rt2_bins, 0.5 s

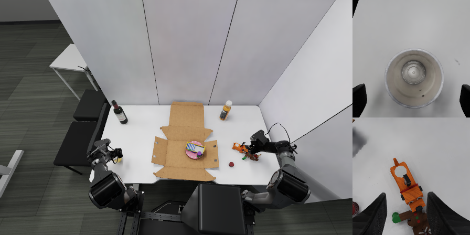R 303 -371 141, 44 31 -84, 57 -82 0, 41. L 225 454 118, 35 11 -93, 31 -95 0, 99. Camera -83 47 1022, 55 3 -84, 3 -100 -1

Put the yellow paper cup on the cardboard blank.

0 128 128 128 128 128 128 149 133 129 114 128 128 128 0
